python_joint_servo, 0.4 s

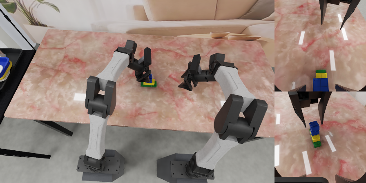R joints -10 113 90 -52 -54 -75, 426 -184 108, 28 77 -58, 95 -33 3, 63. L joints -13 132 114 -53 52 66, 461 3 89, 2 -81 -58, -100 -3 1, 63. Camera -2 45 787, 46 2 -89, 5 -100 1
right.servo_j([-0.178, 1.974, 1.563, -0.909, -0.938, -1.304])
right.gripper.move(0.063)
left.servo_j([-0.227, 2.297, 1.984, -0.923, 0.907, 1.144])
left.gripper.move(0.063)

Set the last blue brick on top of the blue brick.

left.servo_j([-0.220, 2.207, 1.964, -0.917, 0.904, 1.147])
left.gripper.move(0.062)
